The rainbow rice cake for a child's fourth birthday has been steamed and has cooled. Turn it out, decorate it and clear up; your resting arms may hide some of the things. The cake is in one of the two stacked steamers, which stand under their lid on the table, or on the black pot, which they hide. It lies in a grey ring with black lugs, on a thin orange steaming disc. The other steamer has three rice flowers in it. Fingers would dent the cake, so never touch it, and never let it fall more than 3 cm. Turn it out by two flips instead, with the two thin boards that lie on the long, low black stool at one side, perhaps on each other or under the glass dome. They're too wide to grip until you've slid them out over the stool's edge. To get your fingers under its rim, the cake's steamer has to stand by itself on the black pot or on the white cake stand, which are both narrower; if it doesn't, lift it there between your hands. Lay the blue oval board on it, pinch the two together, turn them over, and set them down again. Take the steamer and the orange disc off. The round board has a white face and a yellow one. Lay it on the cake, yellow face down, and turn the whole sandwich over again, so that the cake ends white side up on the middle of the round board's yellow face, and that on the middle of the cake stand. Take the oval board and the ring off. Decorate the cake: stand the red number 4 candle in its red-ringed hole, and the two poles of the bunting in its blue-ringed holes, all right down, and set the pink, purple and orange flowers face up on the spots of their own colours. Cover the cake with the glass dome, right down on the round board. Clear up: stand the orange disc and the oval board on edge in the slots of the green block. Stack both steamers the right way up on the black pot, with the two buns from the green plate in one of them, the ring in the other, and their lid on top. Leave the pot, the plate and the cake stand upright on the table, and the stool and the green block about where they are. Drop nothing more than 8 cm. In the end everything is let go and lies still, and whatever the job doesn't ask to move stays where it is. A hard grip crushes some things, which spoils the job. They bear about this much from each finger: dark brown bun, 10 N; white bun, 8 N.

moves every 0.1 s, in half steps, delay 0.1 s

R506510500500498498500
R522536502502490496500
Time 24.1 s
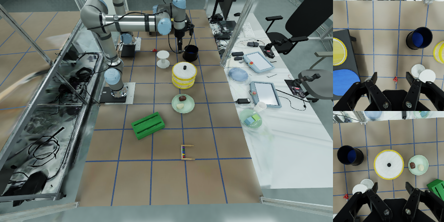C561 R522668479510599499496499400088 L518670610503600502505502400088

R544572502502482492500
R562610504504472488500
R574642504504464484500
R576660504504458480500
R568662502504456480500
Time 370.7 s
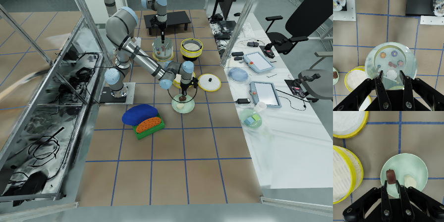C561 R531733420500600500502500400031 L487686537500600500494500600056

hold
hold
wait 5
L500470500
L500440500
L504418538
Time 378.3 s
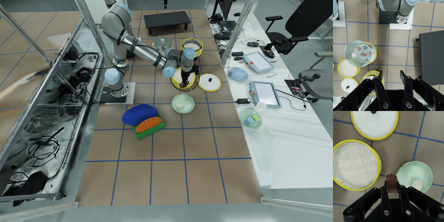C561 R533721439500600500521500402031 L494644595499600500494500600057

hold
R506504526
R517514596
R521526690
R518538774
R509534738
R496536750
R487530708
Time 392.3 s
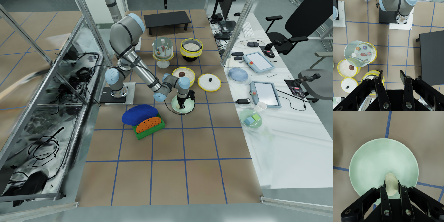C561 R525747399500600500522500402036 L494644595499600500494500600057

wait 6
R498456500
R498410500
R506386538
R514376574
R512404572
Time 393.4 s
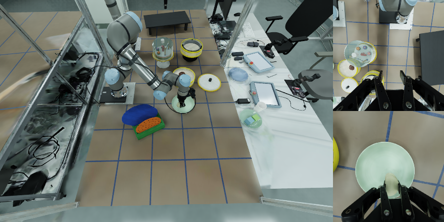C561 R526739401499600500522501402036 L494644595499600500494500600057

R510436556
R506462534
R504478516
R502488508
R502492502
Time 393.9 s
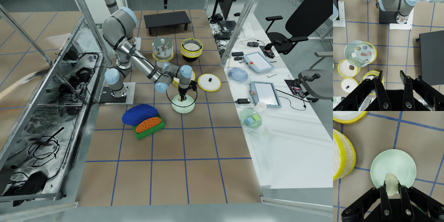C561 R527730408499600500522501402036 L494644595499600500494500600057

R500494500
R500494500
R500494500
R500494500
R500496500
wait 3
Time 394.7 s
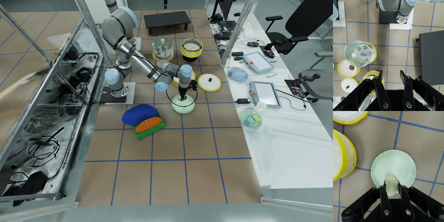C561 R527729409500600500522500402036 L494644595499600500494500600057

hold
R510498524
R535492590
R561484684
R578476778500502500500
R563482744
R552478786
R531484710
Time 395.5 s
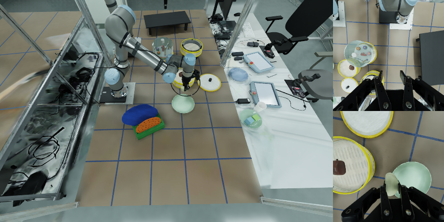C561 R535727435500600500521500402036 L494644595499600500494500600057

R519484726
R509486692
R503492644
R501496594
R498500552
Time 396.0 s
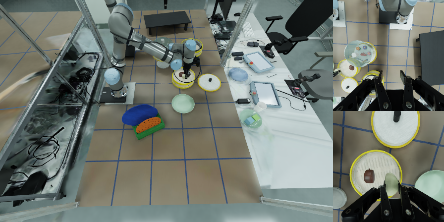C561 R539724466500600500521500402036 L494644595499600500494500600057

R500502526
R500502512
R500502504
hold
hold
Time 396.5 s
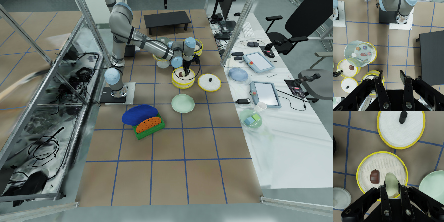C561 R538724471500600500521500402036 L494644595499600500494500600057

hold
R502514500
R500526500
R500536500
R498544500
R498548500
R498546500
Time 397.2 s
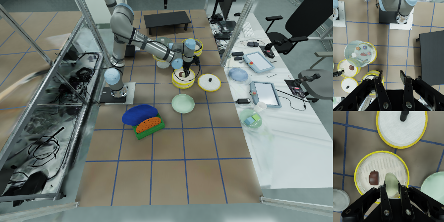C561 R539727471500600500521500402036 L494644595499600500494500600057

R498546500
R498546500
R498548500
R498550500
R496550500
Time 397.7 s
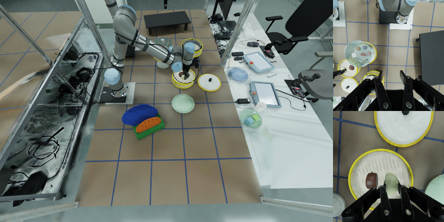C561 R538734471500600500521500402036 L494644595499600500494500600057

R496546500
R498534500
R498524500
R498514500500502500517
R498508500500502500517
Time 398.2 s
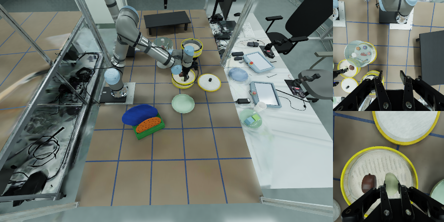C561 R538740471500600500521500402036 L494644595499600500494500600057

R498504500500502500517
R498502500500500500517
hold
hold
hold
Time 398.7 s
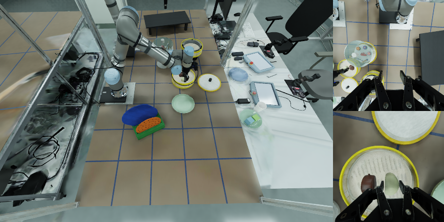C561 R538741471500600500521500402053 L494644595499600500494500600057

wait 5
R500460500
R500420500
R498396464500502500480
R498382426500502500480
R498410428500502500480
R498438442
R500462464500500498494
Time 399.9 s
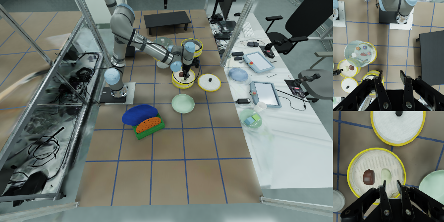C561 R537728465499600500520500402036 L494644595499600500494500600057

R500480482
R502488490
R502492496
R500496498
R500496498
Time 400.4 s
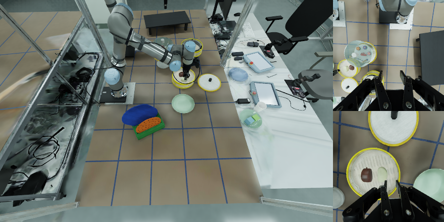C561 R537725462500600500520500402033 L494644595499600500494500600057

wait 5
R500508482500512500500
R498528450500532500500
R496536434500542500500
R496534442500536502500
R496528460500526502500
R498518478500514502500
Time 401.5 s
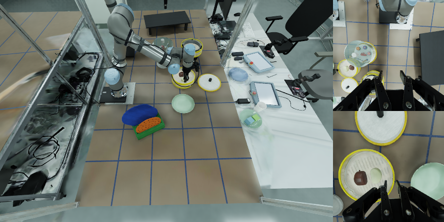C561 R537727455500600500507500400033 L494644595499600500494500600057

R498512490500508502500
R500508496
R500506498
R500506500
R500506500
